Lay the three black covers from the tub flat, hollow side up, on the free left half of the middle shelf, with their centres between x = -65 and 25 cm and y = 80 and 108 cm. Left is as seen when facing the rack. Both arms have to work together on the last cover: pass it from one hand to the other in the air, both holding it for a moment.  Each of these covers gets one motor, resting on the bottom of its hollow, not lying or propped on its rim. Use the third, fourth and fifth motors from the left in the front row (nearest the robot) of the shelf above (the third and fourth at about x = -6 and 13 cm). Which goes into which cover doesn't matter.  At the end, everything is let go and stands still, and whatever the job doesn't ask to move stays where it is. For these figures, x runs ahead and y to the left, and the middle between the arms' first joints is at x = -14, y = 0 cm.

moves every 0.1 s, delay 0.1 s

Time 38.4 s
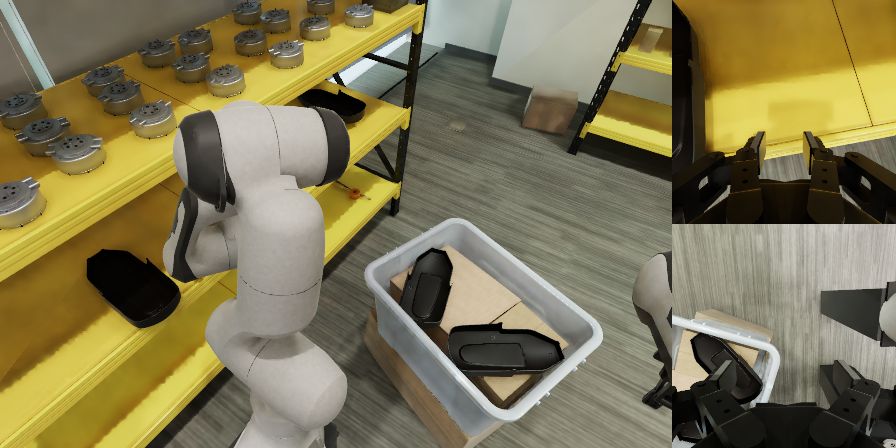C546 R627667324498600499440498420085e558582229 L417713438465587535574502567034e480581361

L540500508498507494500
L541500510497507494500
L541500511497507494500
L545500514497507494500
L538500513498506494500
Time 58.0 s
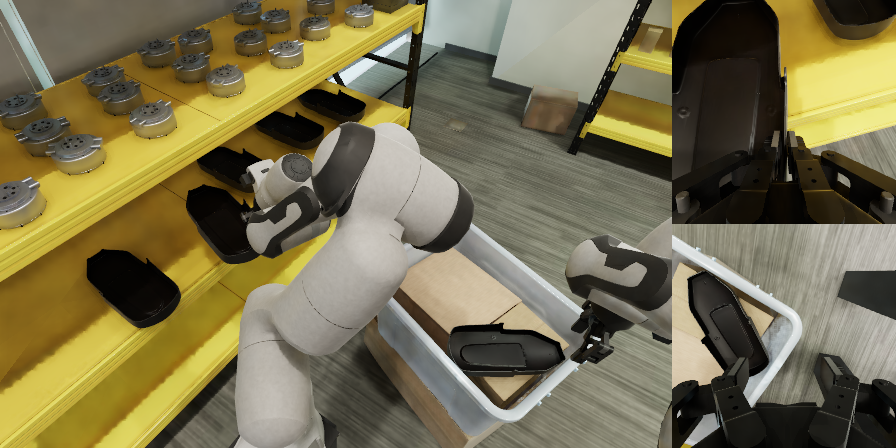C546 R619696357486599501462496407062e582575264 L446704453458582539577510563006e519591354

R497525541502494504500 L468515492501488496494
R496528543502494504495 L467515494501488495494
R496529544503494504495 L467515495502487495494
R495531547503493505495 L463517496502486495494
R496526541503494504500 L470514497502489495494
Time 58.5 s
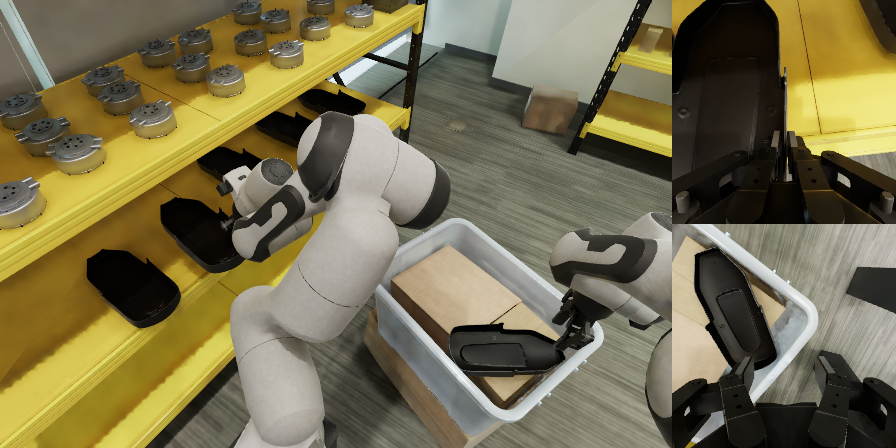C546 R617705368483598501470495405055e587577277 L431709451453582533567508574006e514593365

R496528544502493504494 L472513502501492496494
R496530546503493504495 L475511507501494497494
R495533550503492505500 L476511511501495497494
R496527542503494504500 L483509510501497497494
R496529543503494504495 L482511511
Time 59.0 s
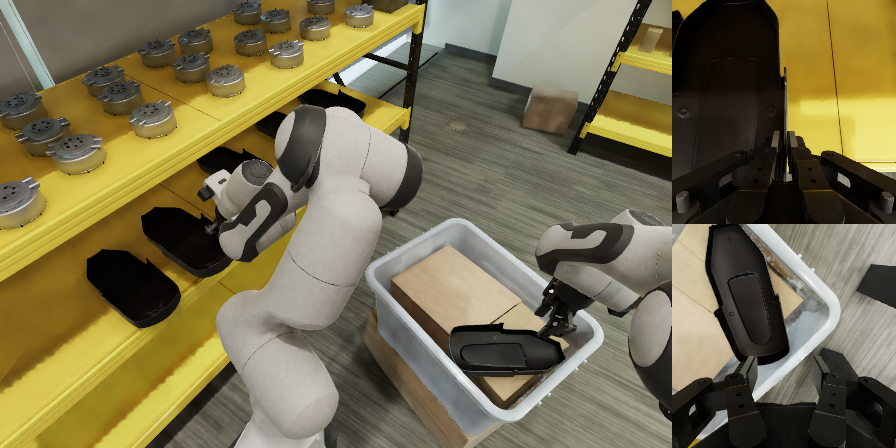C546 R615714379479598500479495402049e592583290 L419713453453583530560505580006e505594374

R496530545503494505495 L481514513
R495532549504493505500 L479517515
R497526541503495504500 L483513512
R497529542503495504495 L485520510
R496530544503494504495 L488527508
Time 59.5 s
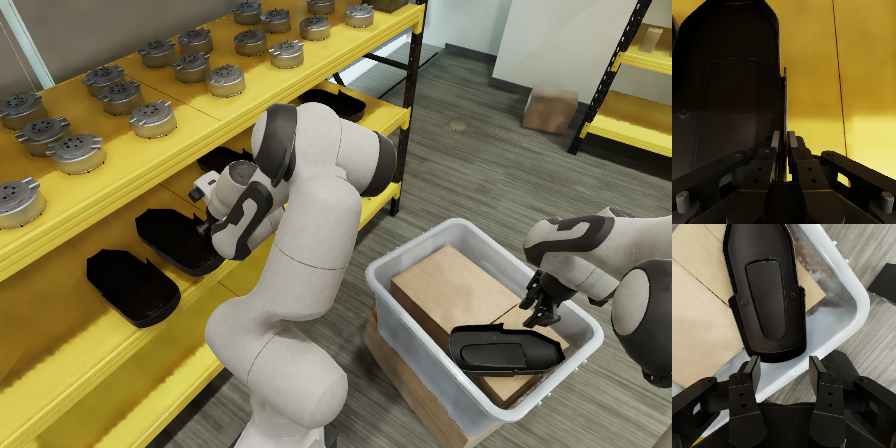C546 R613723390475597499487496401044e597590302 L412717457454583530559503581006e497596381

R495531546503493505500 L490534507
R496527541503494504500 L491530505
R496525538503495504495 L492524504
R497522533502496504495 L495516504
R497518530502496504495 L498510504
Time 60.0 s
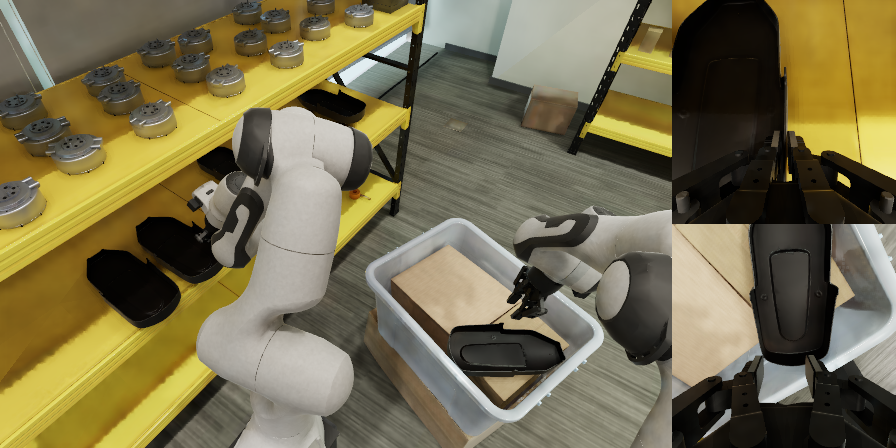C546 R612732401472596500494498400036e601599311 L409727459454584529558504581006e489601388

R497515527502496504500 L500507503
R498513524502497504500 L500506502
R498511522501497503500 L499505502
R498510519501498503500 L499505502
R498510518501498503500 L499506501
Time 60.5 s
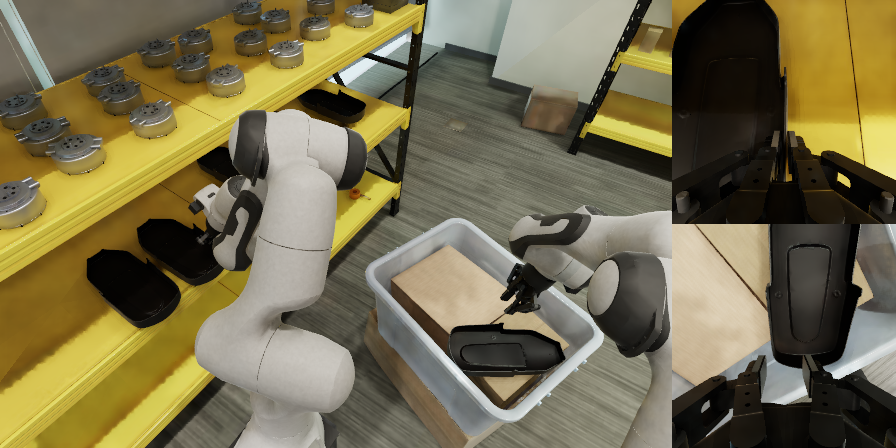C546 R611736407470595499497499400034e602605316 L409730459453583530558504581006e487602390

R499510518501497502500 L500506501
R499510517501497502500 L500507501
R499508515501498502500 L500507501
R500506513 L500507500
R500505511 L500507500
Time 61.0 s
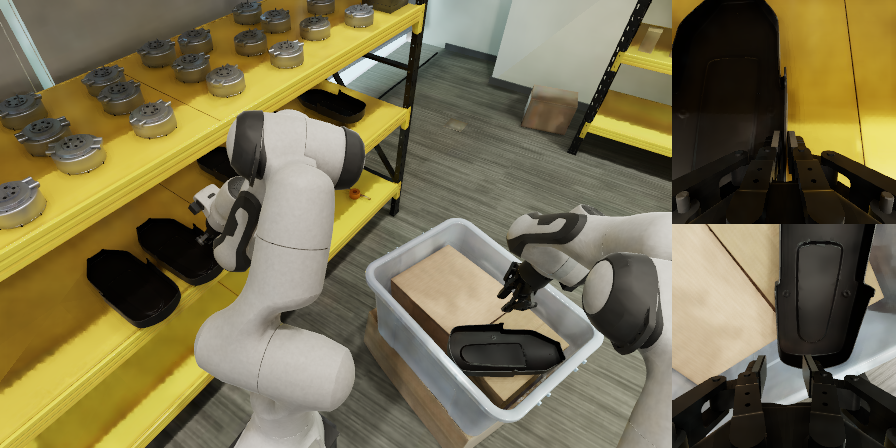C546 R610738410469595499499499400034e603608318 L409730460453583530558503581006e486602390

R500503509 L500507500
R500503509 L500507500
R500503508 L500507500
R500503507 L500506500
R500503506 L500505500
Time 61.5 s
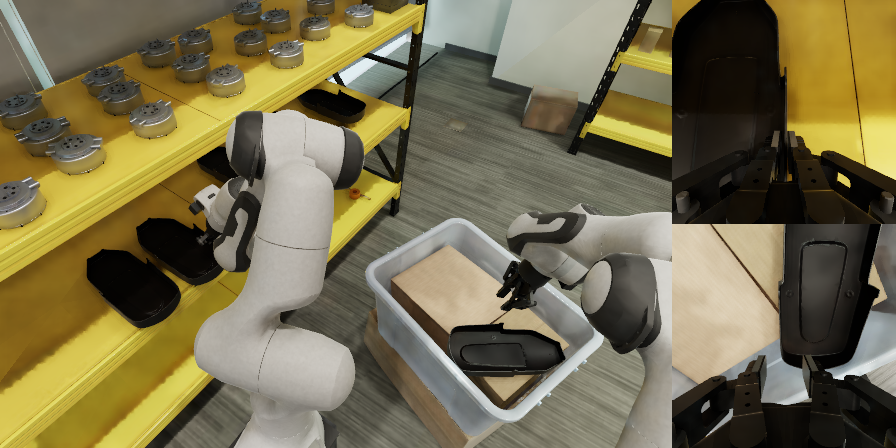C546 R610739411468595499500499400034e603609319 L409730460453583530559504581006e486603390

R500502504 L500504499
L501503499
L501503499
R499498499 L501502499
R500498498 L501502499
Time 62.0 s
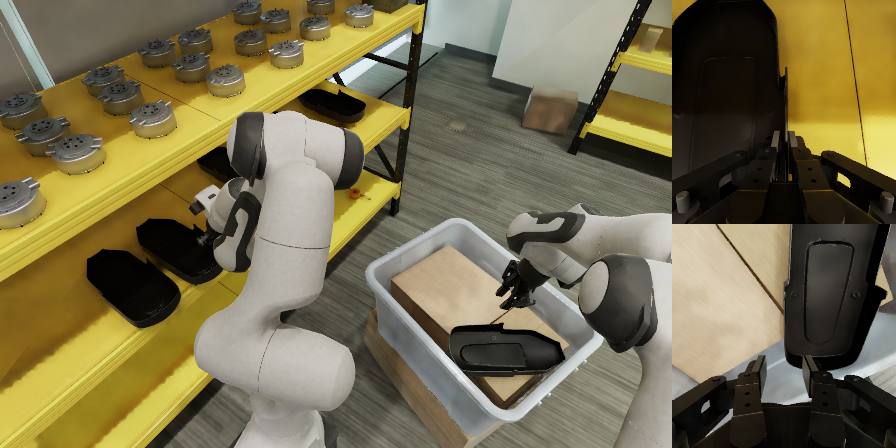C546 R610740413467595500500500400034e604611320 L409731460453583530559504581006e486603391

R500498498 L501502498
R500498498 L501502498
R500498498 L501502498
R500498498 L501502498
R500498498 L501502498
R500498498 L501502498
R500498498 L501502498
R500513498 L501502498499500499527
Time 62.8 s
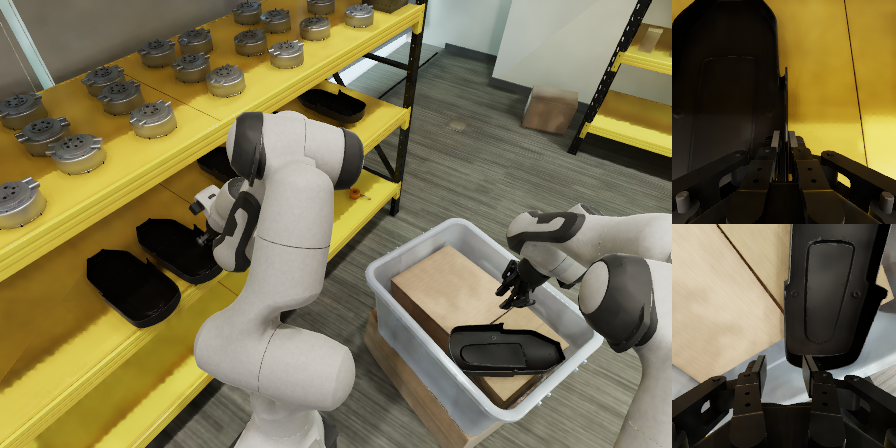C546 R610740413467595500500500400034e604611320 L409731460453583530559504580006e486603391

R500528497 L501502498499500499527
R500541497 L501502498499500499527
R501554498 L504486498501500501515
R502560500 L508472497
R502560503501501500500 L513463494
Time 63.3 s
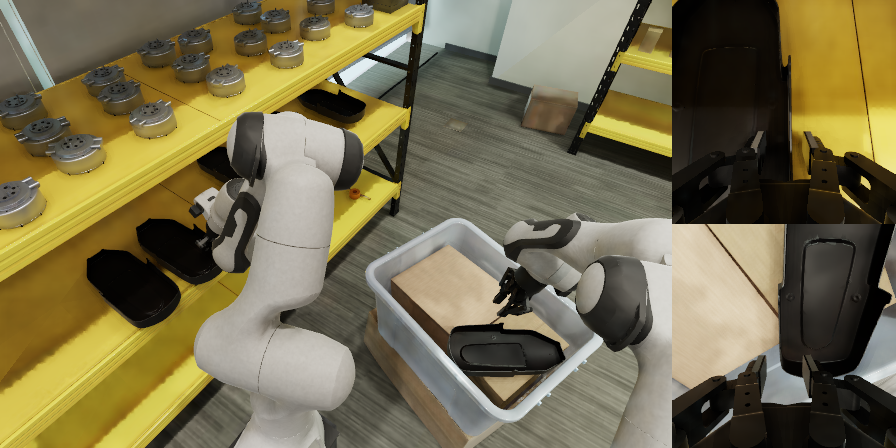C546 R610748411467594498501498400034e605615322 L409733459454584528559505580034e487603391

R503556507 L526457490502502500500
R503552510 L537455486502504498500
R504542512503501500500 L539461484502504496500
R503536512503501500500 L546470484502508494500
R502531512503501500500 L550478486501512493500
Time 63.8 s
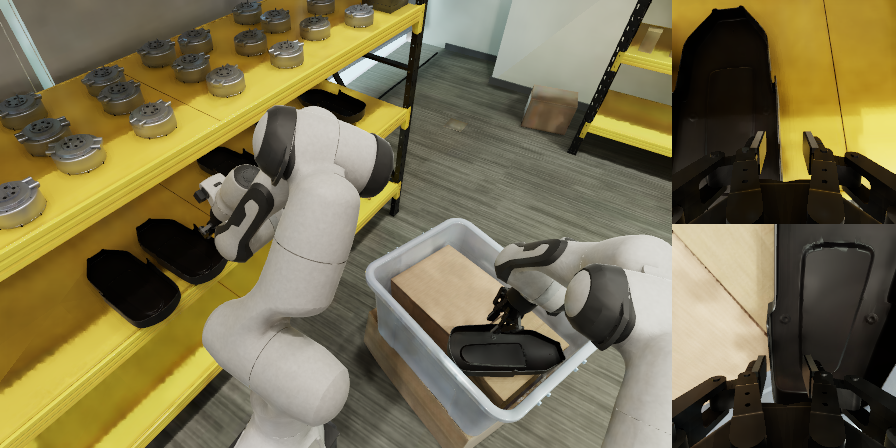C546 R610766409467594498500498400034e607626327 L416719459454583531565508576034e497598382

R502526511 L547484488500514493500
R502519511 L549484490500517494500
R501514510 L552483492500520494500
R501510510 L548484492501518494500
R501508510 L551483493502519494500
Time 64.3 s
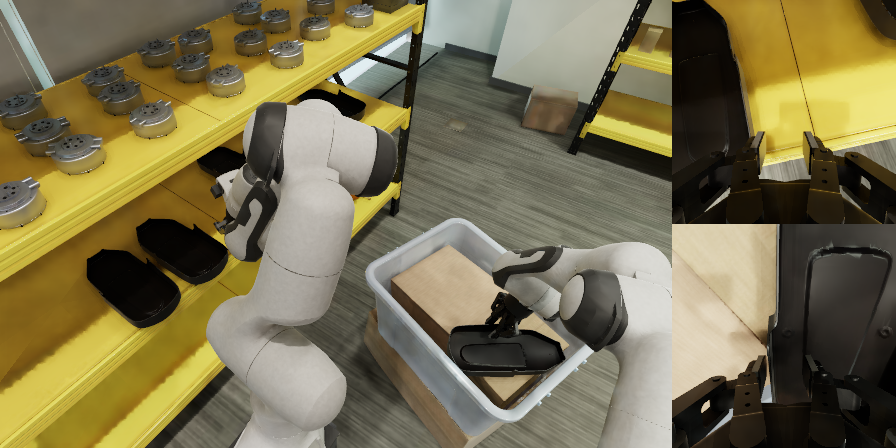C546 R610771409466594498500498400034e608630329 L430717459464586535577506564034e496590374

R501507509 L552482493502520494500
R500507509 L547482493502518495500
R500507507502501500467 L547481493502519495500
R500506505501501500467 L548481493502520495500
R501504503501501500469 L545483492501519495500
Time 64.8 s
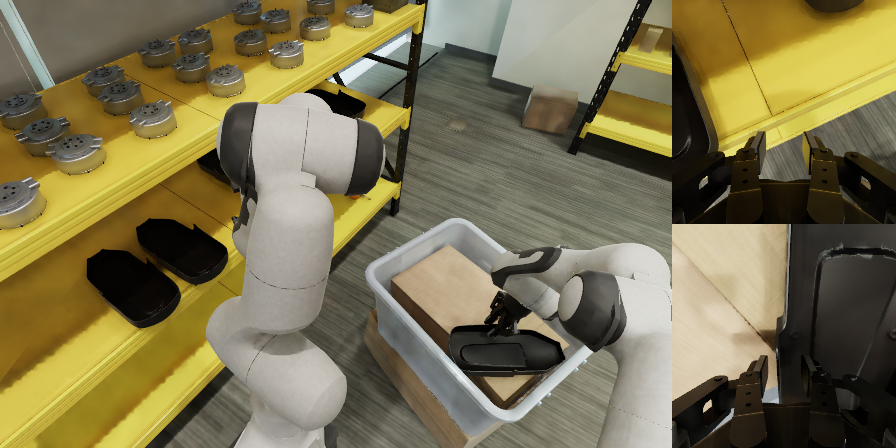C546 R610772411467594500500499400024e608632329 L446714459477588541589503545034e490584366

R501501501500500500484 L548483492501520495500
R501499499500500500495 L549483492501521494500
R501499499500500500495 L545484492501518494500
R501499499500500500495 L547484491501519494500
L547483489501520495500
